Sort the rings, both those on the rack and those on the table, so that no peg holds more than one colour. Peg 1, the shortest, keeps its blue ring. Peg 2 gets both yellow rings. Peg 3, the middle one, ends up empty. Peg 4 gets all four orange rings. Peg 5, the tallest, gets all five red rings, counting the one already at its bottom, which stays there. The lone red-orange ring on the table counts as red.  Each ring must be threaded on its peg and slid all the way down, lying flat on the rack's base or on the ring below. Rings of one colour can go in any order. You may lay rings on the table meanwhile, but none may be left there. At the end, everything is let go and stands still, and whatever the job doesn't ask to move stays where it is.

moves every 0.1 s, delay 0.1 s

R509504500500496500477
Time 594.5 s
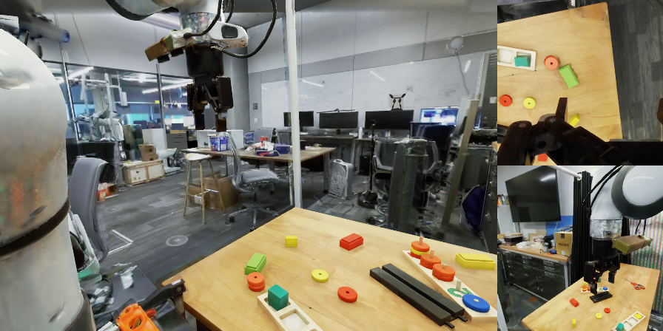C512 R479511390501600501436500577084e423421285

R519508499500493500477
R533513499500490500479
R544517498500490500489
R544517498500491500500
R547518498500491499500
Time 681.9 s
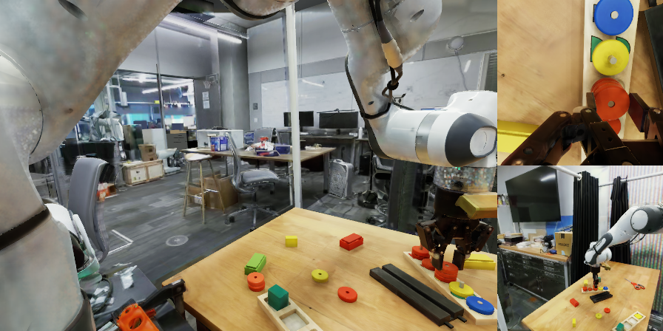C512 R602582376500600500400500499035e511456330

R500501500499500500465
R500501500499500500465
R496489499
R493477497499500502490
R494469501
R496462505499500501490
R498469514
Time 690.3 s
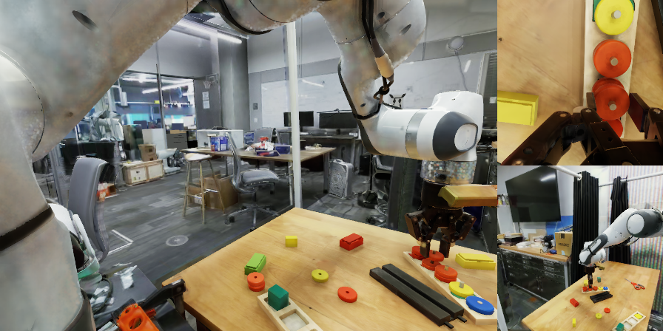C512 R602582386500600500400500500035e511460334

R501508503
R501508503
R501505502500500500526
R500503502500500500526
R500501502500500500526
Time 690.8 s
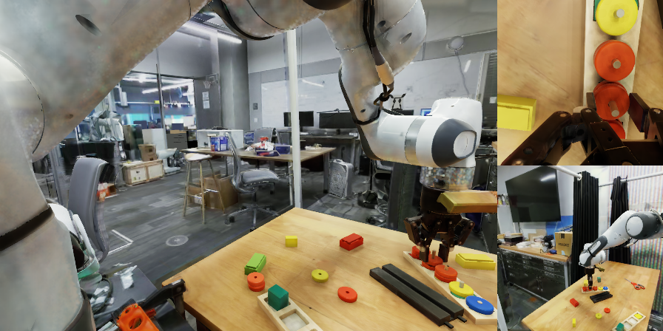C512 R602585386500600500400500500042e512462334

R500500502500500500520
R500500502500500500512
hold
hold
hold
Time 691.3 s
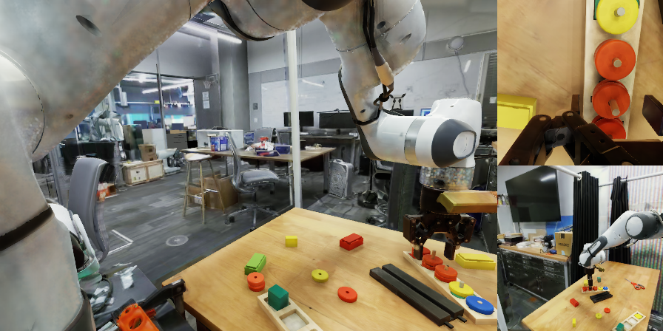C512 R603585387500600500400500500062e512462334

hold
R498493497
R496486494499500501500
R496484485
R496484477
R494486477
R491491475
R488495475
R487497477500498502500
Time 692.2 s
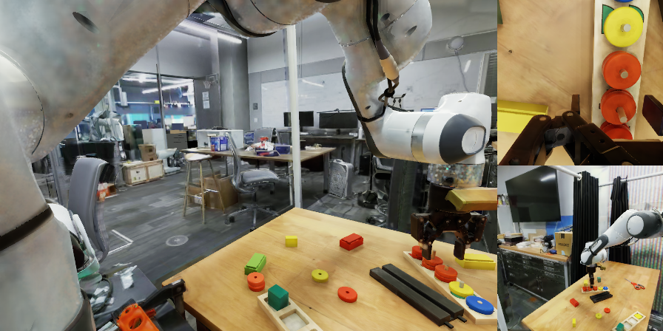C512 R605583382501600499400501502062e512461333

R487496480501497502500
R489497484501497501500
R490498488501497501500
R490500490
R490499492
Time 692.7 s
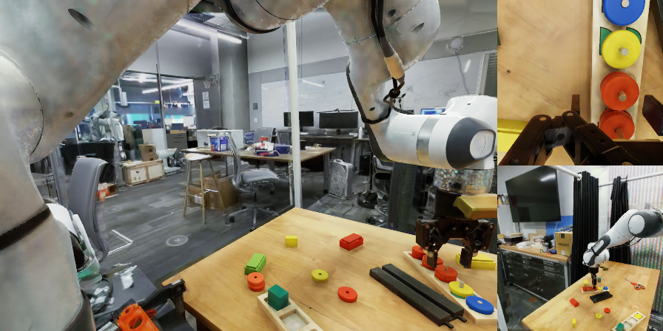C512 R604584378500600499400500502062e512460331

R491500493
R492501493
R493500494
R493500494
R494499494
